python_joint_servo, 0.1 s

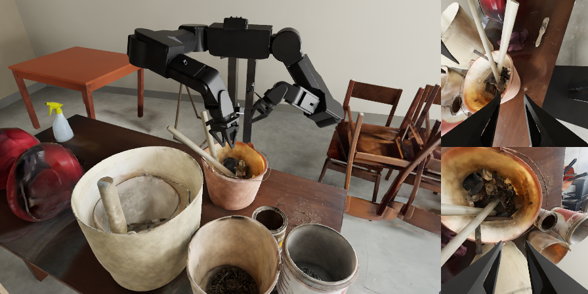R joints -97 9 104 -82 -28 59 19, 451 52 272, 14 27 -95, 46 83 30, 40. L joints 4 -37 -19 141 38 -37 -72, 237 100 256, 42 -60 -68, -90 -18 -40, 40. Camera 1219 214 798, -80 -20 -56, -24 97 0
right.servo_j([-1.685, 0.156, 1.820, -1.433, -0.484, 1.025, 0.337])
right.gripper.move(0.040)
left.servo_j([0.062, -0.646, -0.326, 2.467, 0.661, -0.644, -1.261])
left.gripper.move(0.040)

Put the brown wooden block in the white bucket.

right.servo_j([-1.572, 0.045, 1.786, -1.309, -0.295, 1.035, 0.194])
right.gripper.move(0.039)
